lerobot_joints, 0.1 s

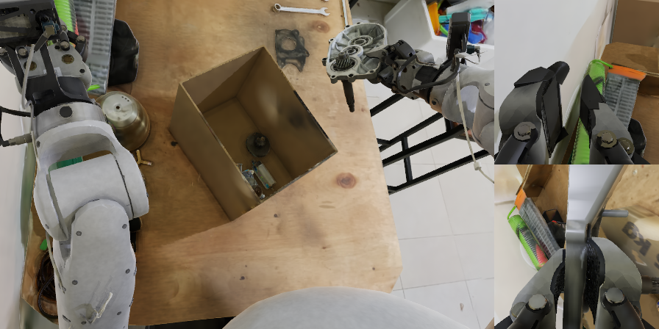R joints 15 -18 -2 -119 94 44 -21, 510 -221 356, 73 29 -62, -45 -48 -75, 13. L joints 81 -92 -87 -134 105 14 -46, 487 304 419, 95 31 0, 31 -95 0, 7. Camera 151 192 848, 29 -30 -91, -9 -96 28
{"right_j1.pos": 15.2, "right_j2.pos": -18.0, "right_j3.pos": -1.6, "right_j4.pos": -119.0, "right_j5.pos": 93.8, "right_j6.pos": 44.3, "right_j7.pos": -20.9, "right_grip.pos": 11, "left_j1.pos": 81.1, "left_j2.pos": -92.1, "left_j3.pos": -87.2, "left_j4.pos": -134.5, "left_j5.pos": 105.3, "left_j6.pos": 13.9, "left_j7.pos": -45.9, "left_grip.pos": 6}

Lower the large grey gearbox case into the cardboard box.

{"right_j1.pos": 15.9, "right_j2.pos": -23.7, "right_j3.pos": -0.3, "right_j4.pos": -120.2, "right_j5.pos": 101.7, "right_j6.pos": 44.9, "right_j7.pos": -31.2, "right_grip.pos": 0, "left_j1.pos": 81.1, "left_j2.pos": -92.1, "left_j3.pos": -87.2, "left_j4.pos": -134.5, "left_j5.pos": 105.3, "left_j6.pos": 13.9, "left_j7.pos": -45.9, "left_grip.pos": 6}
